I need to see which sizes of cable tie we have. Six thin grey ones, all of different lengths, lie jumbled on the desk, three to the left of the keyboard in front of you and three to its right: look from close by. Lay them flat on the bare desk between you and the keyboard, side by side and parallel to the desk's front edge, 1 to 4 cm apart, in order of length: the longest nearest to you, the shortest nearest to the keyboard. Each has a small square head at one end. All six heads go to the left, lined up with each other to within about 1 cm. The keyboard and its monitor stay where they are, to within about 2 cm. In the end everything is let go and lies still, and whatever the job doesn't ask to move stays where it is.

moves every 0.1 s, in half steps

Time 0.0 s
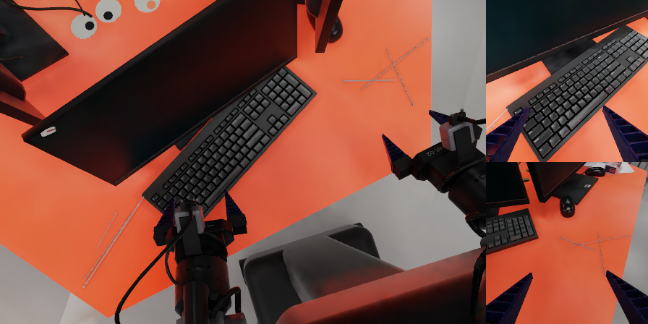C584 R580686289463557574589500545104e632626182 L477692255489561578599500514104e497626140

R502502501491500496500 L496502498490502498500
R501502503482500492500 L493502497480502496500
R500498515474504489500 L481496498473504497500
R502500520471506485500 L474500495467504496500
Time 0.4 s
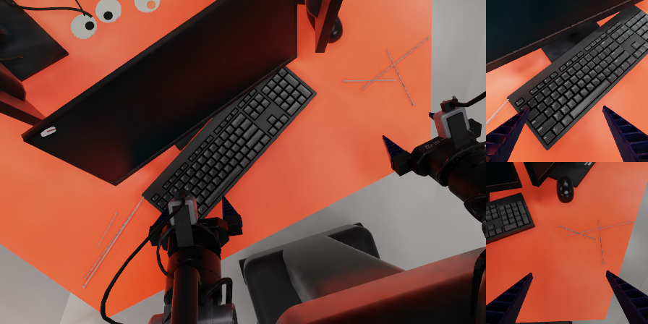C584 R581689289470571563590500543104e630633189 L475695252493575565599499512104e490630144

R503498532473510486489 L459500493466508498500
R505504537473514488489e487574625 L452502490468510499500
R507506544474518491486e488560637 L437506483469512502500
R511510549476520490491 L433512479469516502500e393490549
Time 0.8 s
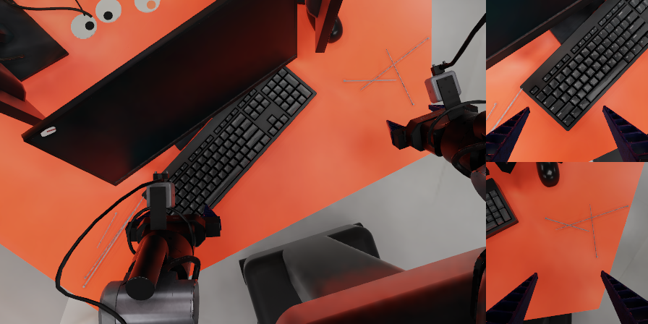C584 R583691296484586549595500532087e626647212 L466696248499589545600499504104e471634153

R505506533487512494500 L451506487481510503500e432488531
R504508530488514497489e498508574 L454508486486512503500
R511516535482522496489e497506591 L446514474478518499500
R508510536486516496494 L443510480481514503500
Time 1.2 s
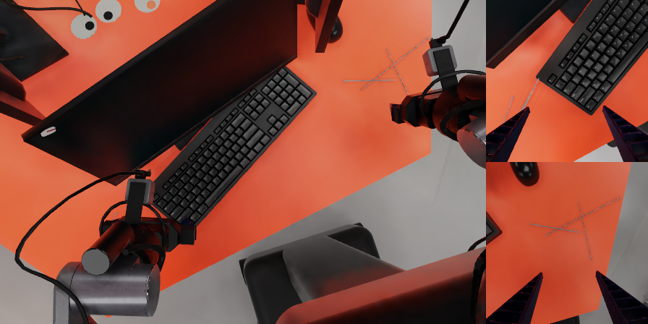C584 R584693302491591541598500521075e624650228 L457698244503594533600499494104e458631159

R510512537488518497488 L446510483485516504500
R512516542486524498489e490496572 L441514476485524504500
R510512537489520500494e502490564 L445510480489518504500
R515514541490520498488 L447510481490520502500
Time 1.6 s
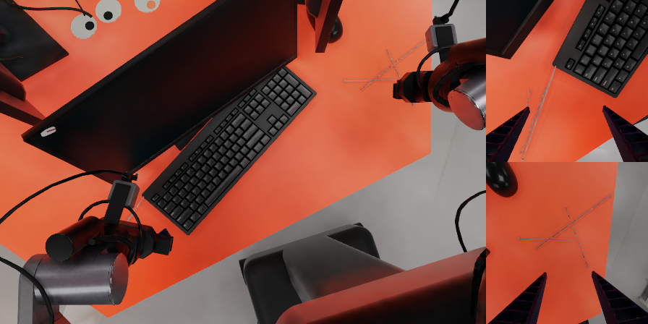C584 R587696311498594533600500504061e621649242 L445701239505598522597500477104e450625162

R515520546487528499488 L439514480490528502500
R508512536491522500494 L447510486494518504500
R511514535491524500489e501484548 L452510485497518501500
R515520546490532502489e500478559 L443512486497526501500
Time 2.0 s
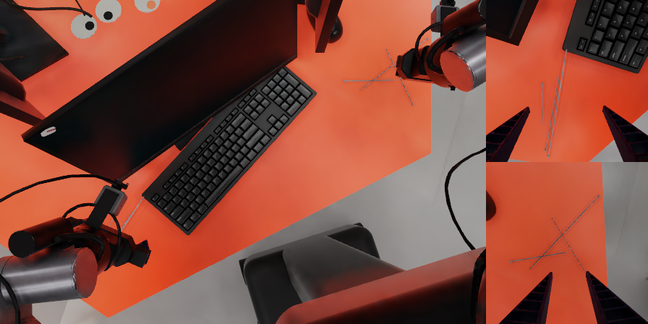C584 R589700319504597526599501484046e618647252 L435703235508598516591500459104e445621164

R516518553491534500485 L437512485497518503500
R512518547493536501490 L448510490500512500500
R505510528496520500495 L469506495
R506508522495520502492e501484529 L477504499
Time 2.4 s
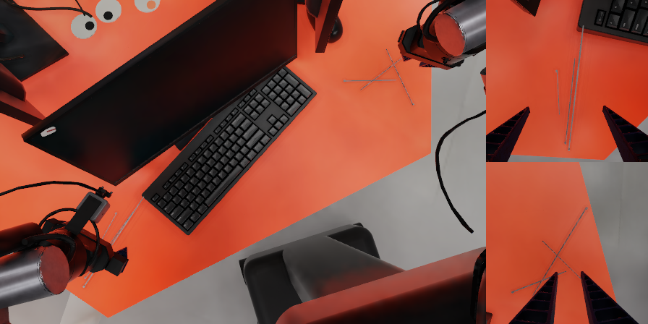C584 R592702326508598521594500466034e614645260 L426705233509598515588500452104e443619166

R506510527497528503492e499482532 L478504499
R509508524498520499500 L479502497
R505508518497520501494 L485500500
R504506517497524501494 L490500502
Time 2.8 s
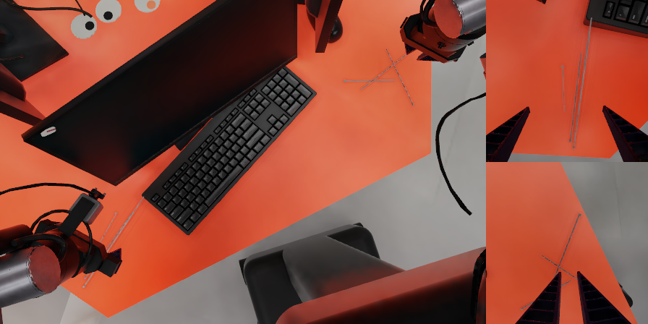C584 R594704331510598516585500448023e613642265 L423706233509598515588499452104e442618166

R502504516499522502500 L490500502e489488504
R500504511499512502500e503490514 L493500501e489486504
R501504507499514502500e507490514 L496502498
R505502509500518500500
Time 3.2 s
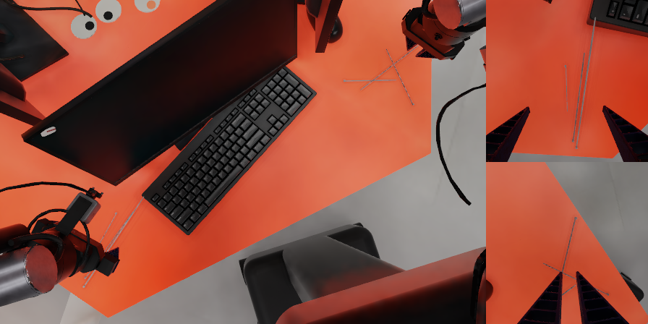C584 R594705333511598514578500437021e612640268 L422706233509598516588500452104e441617167

R502502510500520500500 L498502499
R500502509500516500500
R497502507499520502500
R499502506499526502500
